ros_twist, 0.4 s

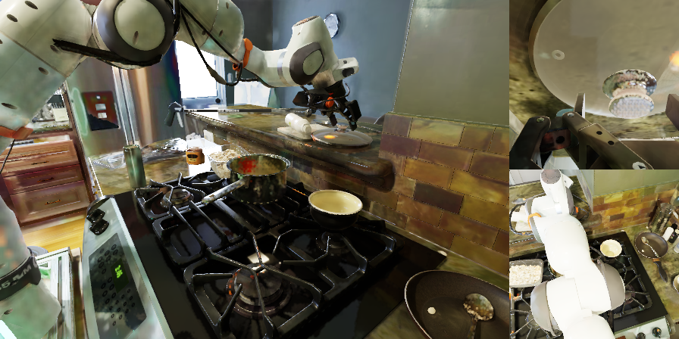R 887 -24 219, 53 -5 -85, 9 100 0, 78. Camera 170 -539 394, 53 77 -36, 82 -57 -1

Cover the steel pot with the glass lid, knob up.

twist: {linear: {x: 0.000, y: 0.001, z: 0.000}, angular: {x: 0.00, y: 0.00, z: 0.00}}
gripper: {position: 0.079}
